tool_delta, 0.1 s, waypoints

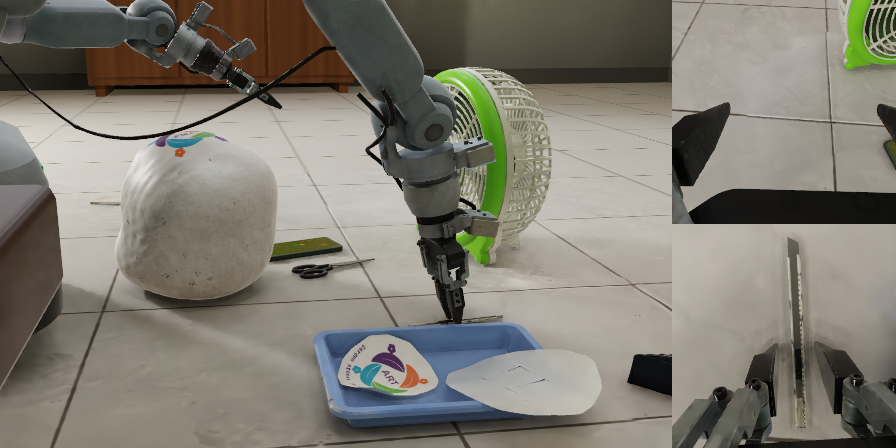R 165 411 1047, 19 98 6, 28 0 -96, 28. L -118 182 1626, 81 56 17, 21 -1 -98, 101. Camera 424, 0 26 97, 100 0 0

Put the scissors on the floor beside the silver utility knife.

R498501500499500499501
